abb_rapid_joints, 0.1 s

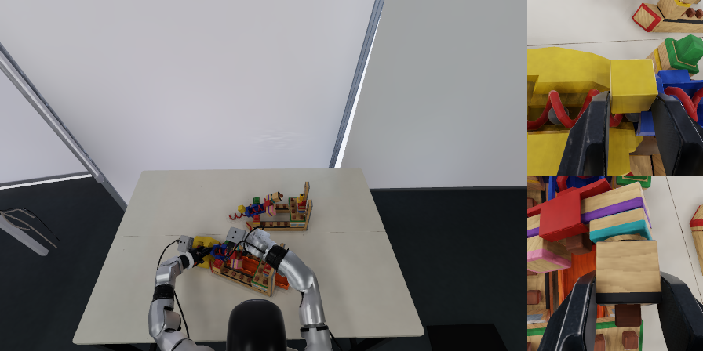R joints -114 -19 86 40 67 59 31, 380 39 143, 34 29 -90, 90 -37 22, 31. L joints -53 52 -23 43 -58 38 -41, 411 192 81, 65 -60 -46, -41 -79 45, 25. Camera -64 -9 1015, 67 -3 -74, -4 -100 0
T_ROB_R: MoveAbsJ [-113.8,-19.2,86.3,40.5,66.7,59.2,31.1], vmax, fine, tool0;
T_ROB_R: g_MoveTo 31.1;
T_ROB_L: MoveAbsJ [-52.8,51.6,-22.9,43.2,-58.4,37.8,-41.5], vmax, fine, tool0;
T_ROB_L: g_MoveTo 24.5;

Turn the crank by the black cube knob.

T_ROB_R: MoveAbsJ [-111.8,-20.2,86.3,38.0,67.1,59.3,28.2], vmax, fine, tool0;
T_ROB_R: g_MoveTo 18.9;
T_ROB_L: MoveAbsJ [-52.5,51.3,-23.9,43.4,-58.2,39.1,-42.3], vmax, fine, tool0;
T_ROB_L: g_MoveTo 9.2;
